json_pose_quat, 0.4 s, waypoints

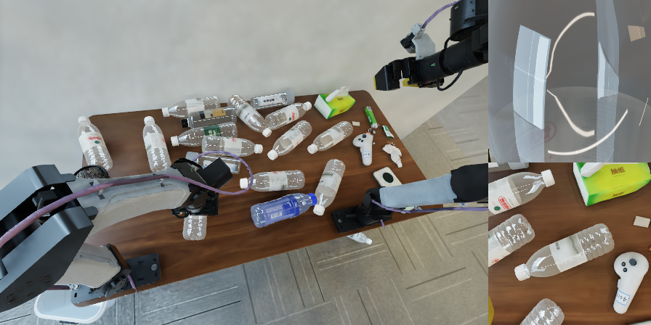R 276 -408 322, 48 1 -88, 0 -100 -1, 94. L 138 149 26, 13 -2 -99, -21 -98 -1, 71. Camera -69 145 687, 43 -23 -87, -24 -96 13
{"right": {"position": [0.276, -0.408, 0.322], "rotation": [0.005, -0.969, 0.003, -0.249], "gripper": 0.094}, "left": {"position": [0.138, 0.149, 0.026], "rotation": [0.002, 0.992, -0.106, 0.066], "gripper": 0.071}}

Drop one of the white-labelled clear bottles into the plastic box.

{"left": {"position": [0.141, 0.147, 0.027], "rotation": [0.007, 0.992, -0.109, 0.069], "gripper": 0.069}}
